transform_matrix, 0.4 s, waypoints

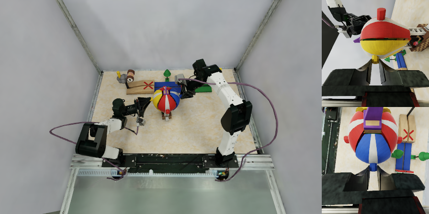R 343 -80 219, -7 76 -65, 100 9 0, 22. L 319 113 213, 25 -97 -1, 0 1 -100, 22. Camera -156 12 972, 49 4 -87, 1 -100 -4
right matrix: -0.061 0.996 -0.072 0.343 0.644 0.094 0.759 -0.080 0.762 0.000 -0.647 0.219; gripper: 0.022
left matrix: -0.967 0.004 0.253 0.319 -0.253 0.012 -0.967 0.113 -0.007 -1.000 -0.011 0.213; gripper: 0.022

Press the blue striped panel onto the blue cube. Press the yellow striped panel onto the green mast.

right matrix: -0.073 0.994 -0.083 0.340 0.622 0.111 0.775 -0.069 0.779 0.005 -0.627 0.221; gripper: 0.000
left matrix: -0.973 0.003 0.230 0.314 -0.230 0.012 -0.973 0.104 -0.006 -1.000 -0.011 0.213; gripper: 0.000
